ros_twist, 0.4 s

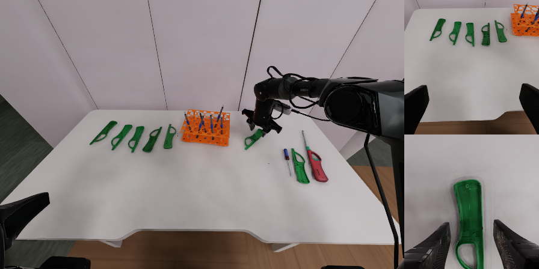R 491 -235 44, 17 -18 -97, -72 -70 0, 49. L 102 299 252, 80 -1 -60, -1 -100 1, 99. Camera 22 2 479, 71 1 -70, 2 -100 1

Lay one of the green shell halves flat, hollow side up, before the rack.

right_twist: {linear: {x: -0.003, y: 0.000, z: -0.045}, angular: {x: 0.00, y: 0.00, z: 0.00}}
right_gripper: {position: 0.048}
left_twist: {linear: {x: 0.000, y: 0.000, z: 0.000}, angular: {x: 0.00, y: 0.00, z: 0.00}}
left_gripper: {position: 0.099}
